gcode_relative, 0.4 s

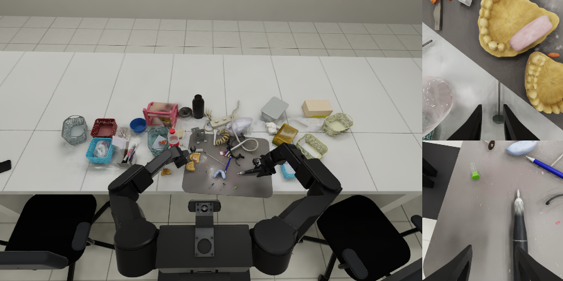R 440 -286 83, -9 50 -86, 99 17 0, 45. L 543 134 24, 30 -7 -95, -84 -49 -23, 22. Camera -140 4 1212, 57 -3 -82, -2 -100 3

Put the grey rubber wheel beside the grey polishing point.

T1 G91 G1 X0.0 Y0.0 Z0.0 A0.0 B0.0 C0.0 S45.7
T2 G91 G1 X0.8 Y2.1 Z-3.5 A0.1 B0.1 C0.1 S23.5
